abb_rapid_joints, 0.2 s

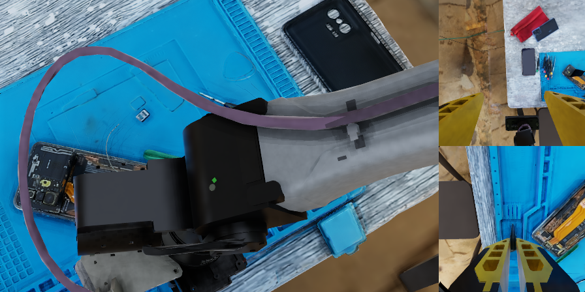R joints 68 121 90 -47 -4 -22, 158 17 39, 1 22 -98, 100 0 1, 9. L joints 13 78 98 -84 6 12, 275 443 307, 46 -1 -89, -2 -100 0, 94. Camera 56 30 667, 28 -16 -95, -50 -87 0
T_ROB_R: MoveAbsJ [67.8,120.5,90.0,-47.3,-4.3,-21.9], vmax, fine, tool0;
T_ROB_R: g_MoveTo 8.6;
T_ROB_L: MoveAbsJ [12.9,77.6,98.4,-84.0,6.5,12.2], vmax, fine, tool0;
T_ROB_L: g_MoveTo 94.4;

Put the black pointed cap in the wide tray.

T_ROB_R: MoveAbsJ [68.0,122.7,90.0,-47.1,-4.0,-21.8], vmax, fine, tool0;
T_ROB_R: g_MoveTo 5.2;
